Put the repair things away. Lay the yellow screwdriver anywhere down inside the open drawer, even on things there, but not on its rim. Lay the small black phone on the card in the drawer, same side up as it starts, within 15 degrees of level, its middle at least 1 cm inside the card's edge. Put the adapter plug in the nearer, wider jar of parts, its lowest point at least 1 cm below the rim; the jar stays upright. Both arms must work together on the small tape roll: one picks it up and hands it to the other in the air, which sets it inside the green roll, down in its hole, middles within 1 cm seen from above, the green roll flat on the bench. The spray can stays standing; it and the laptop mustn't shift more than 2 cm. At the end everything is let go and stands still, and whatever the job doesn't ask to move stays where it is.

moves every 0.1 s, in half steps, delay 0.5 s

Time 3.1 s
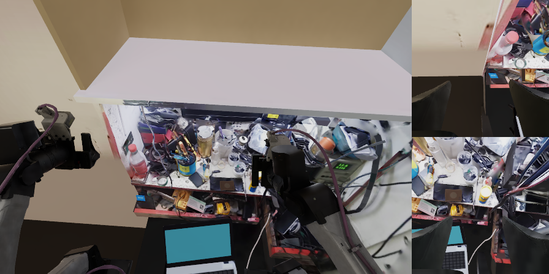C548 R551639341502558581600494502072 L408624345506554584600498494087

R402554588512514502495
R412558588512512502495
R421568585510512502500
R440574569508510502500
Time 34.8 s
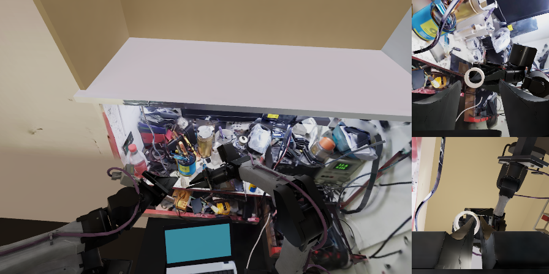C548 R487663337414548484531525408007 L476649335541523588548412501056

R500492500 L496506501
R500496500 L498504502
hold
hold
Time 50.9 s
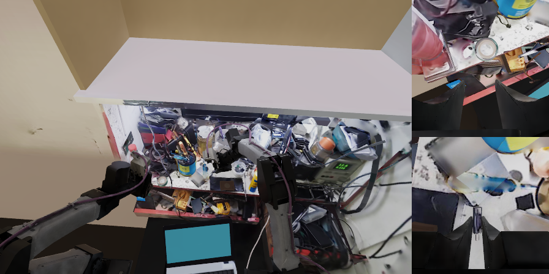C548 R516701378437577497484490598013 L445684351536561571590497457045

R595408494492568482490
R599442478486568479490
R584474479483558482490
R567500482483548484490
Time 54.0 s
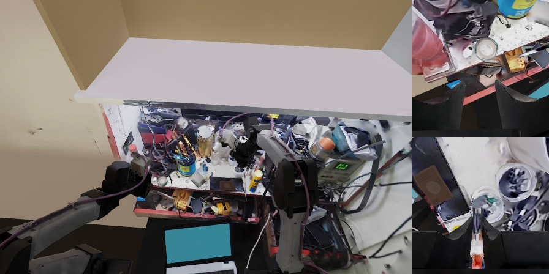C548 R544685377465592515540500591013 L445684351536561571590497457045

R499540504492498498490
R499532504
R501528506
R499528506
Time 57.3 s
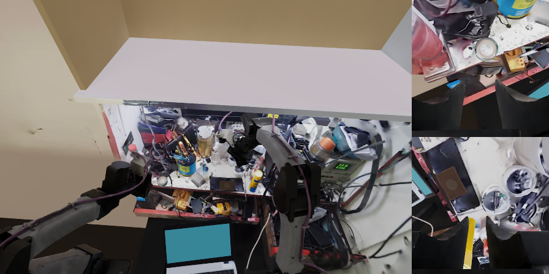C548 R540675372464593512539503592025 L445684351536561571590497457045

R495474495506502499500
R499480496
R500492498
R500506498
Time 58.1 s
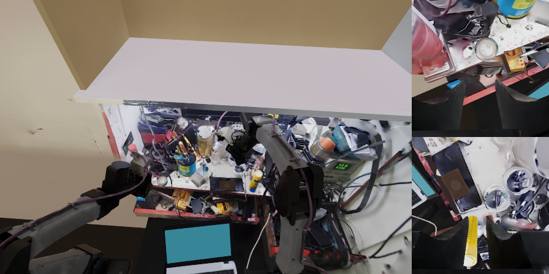C548 R538670371465592515541500591025 L445684351536561571590497457045

R500508498
R500508498
R500508498
R500506498
R500508498
R500506498
R500506498
R500504500
R500504500
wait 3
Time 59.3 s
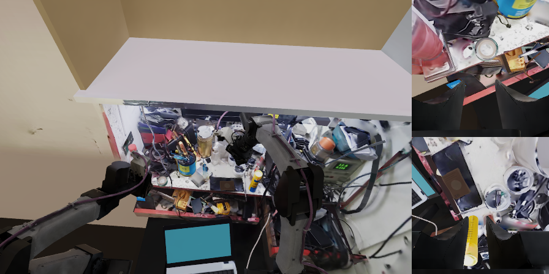C548 R538670371465593515541500591025 L445684351536561571590497457045

hold
hold
hold
hold
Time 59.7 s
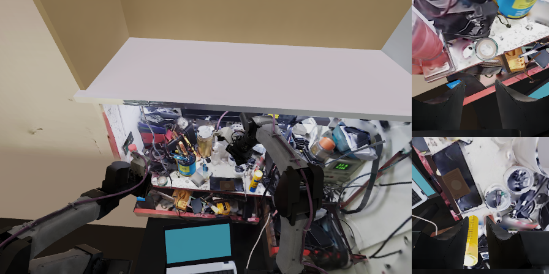C548 R538670371465593515541501591025 L445684351536561571590497457045

done
